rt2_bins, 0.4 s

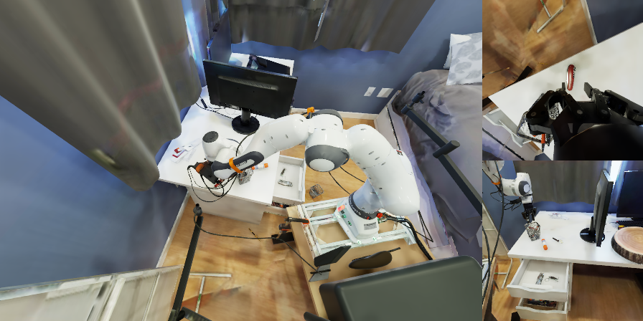R 324 636 83, 0 -1 -100, 75 67 0, 51. Camera -216 602 1046, 54 -10 -84, -18 -98 0

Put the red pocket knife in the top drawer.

0 129 129 120 128 128 127 111
